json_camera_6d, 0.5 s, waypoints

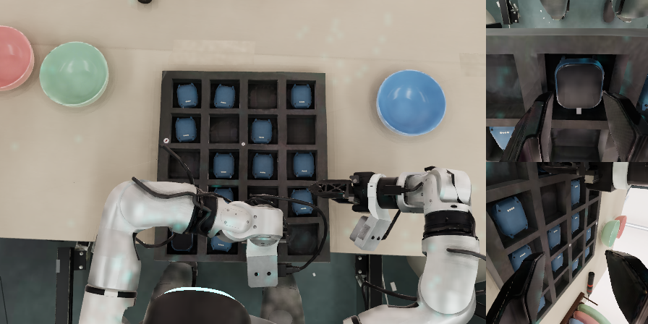R 133 49 861, -79 3 61, -60 -22 -77, 48. L 36 131 943, 0 22 97, -100 -1 1, 40. Camera 987, 0 -22 -97
{"right": {"position": [0.133, 0.049, 0.861], "rotation": [-0.107, 0.975, -0.196, -0.599, -0.221, -0.770], "gripper": 0.048}, "left": {"position": [0.036, 0.131, 0.943], "rotation": [-0.013, 0.975, -0.224, -1.000, -0.012, 0.006], "gripper": 0.040}}

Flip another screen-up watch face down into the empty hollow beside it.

{"right": {"position": [0.132, 0.050, 0.861], "rotation": [-0.107, 0.975, -0.196, -0.599, -0.220, -0.770], "gripper": 0.048}, "left": {"position": [0.036, 0.132, 0.948], "rotation": [-0.016, 0.975, -0.221, -1.000, -0.016, 0.002], "gripper": 0.038}}
